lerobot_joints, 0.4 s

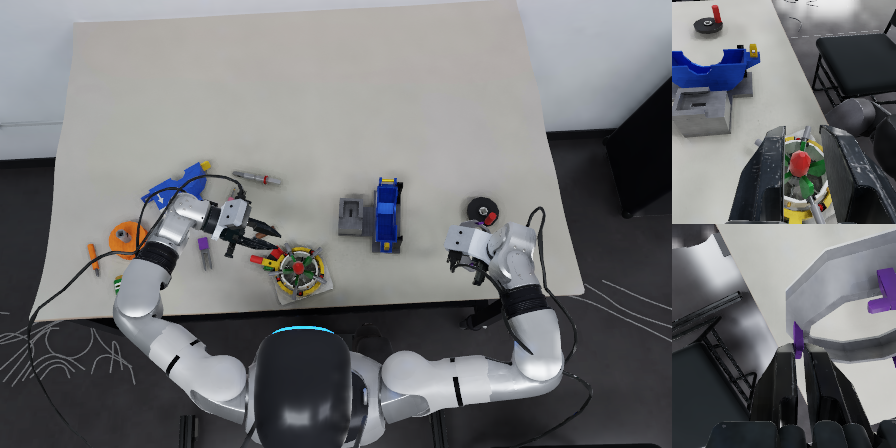R joints -64 -101 66 -6 24 27 79, 228 -307 144, 5 6 -100, 93 -36 2, 5. L joints -75 66 -86 22 -74 -11 -82, 274 82 170, -21 -89 -40, -98 21 6, 19. Camera -10 -36 1051, 34 0 -94, -1 -100 -1
{"right_j1.pos": -63.9, "right_j2.pos": -101.1, "right_j3.pos": 66.0, "right_j4.pos": -5.8, "right_j5.pos": 23.7, "right_j6.pos": 27.2, "right_j7.pos": 78.9, "right_grip.pos": 6, "left_j1.pos": -75.2, "left_j2.pos": 66.0, "left_j3.pos": -86.0, "left_j4.pos": 22.5, "left_j5.pos": -74.2, "left_j6.pos": -10.7, "left_j7.pos": -81.7, "left_grip.pos": 23}

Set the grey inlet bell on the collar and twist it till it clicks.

{"right_j1.pos": -63.1, "right_j2.pos": -111.3, "right_j3.pos": 65.0, "right_j4.pos": -17.3, "right_j5.pos": 59.9, "right_j6.pos": 12.9, "right_j7.pos": 63.4, "right_grip.pos": 0, "left_j1.pos": -75.7, "left_j2.pos": 75.0, "left_j3.pos": -83.2, "left_j4.pos": 13.1, "left_j5.pos": -86.5, "left_j6.pos": -2.1, "left_j7.pos": -76.0, "left_grip.pos": 23}
